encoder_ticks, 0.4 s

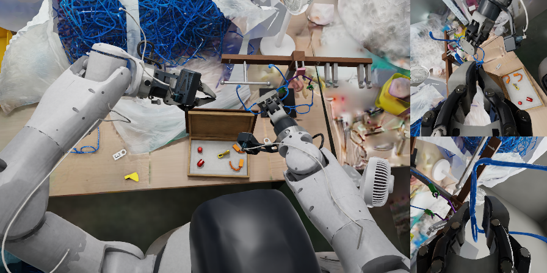R joints -84 97 106 -134 -20 13 2, 448 -105 332, 87 26 -42, 25 51 82, 18. L joints -63 -56 62 -94 29 -46 54, 394 42 436, -6 -93 -36, -85 24 -47, 0. Camera 45 54 1144, 34 0 -94, 2 -100 0
1097,3149,3257,525,1821,2193,2074,18,1336,1414,2757,984,2376,1524,2664,0

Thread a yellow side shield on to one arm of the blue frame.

1099,3146,3210,518,1762,2215,2031,0,1312,1414,2780,941,2315,1545,2610,40
